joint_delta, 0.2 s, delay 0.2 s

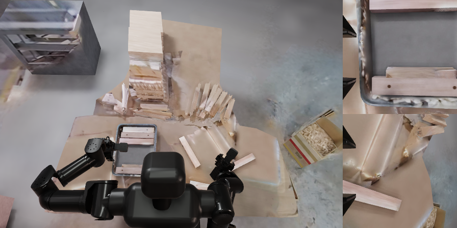R joints 33 -2 -24 -146 -60 63 -60, 293 -375 165, 52 -43 -74, -64 -77 0, 67. L joints -4 74 -34 -127 -15 43 -70, 317 339 127, 0 -5 -100, -100 1 0, 60. Camera -89 -27 1428, 48 0 -88, 2 -100 1

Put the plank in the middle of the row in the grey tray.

R497506545570457351355499 L507557546602575367521505
